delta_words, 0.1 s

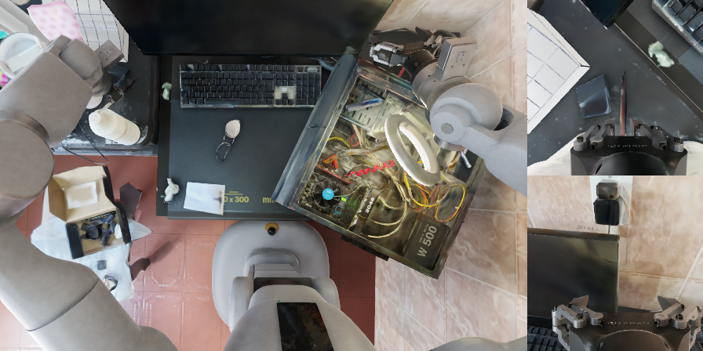R 300 660 357, -11 59 80, 99 -1 14, 102. L -401 893 288, -14 98 14, 69 20 -70, 23. Camera 971, 2 100 5, 100 -2 0

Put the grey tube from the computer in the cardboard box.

L right 13 up 43 near 5 tipaway 0 open 1
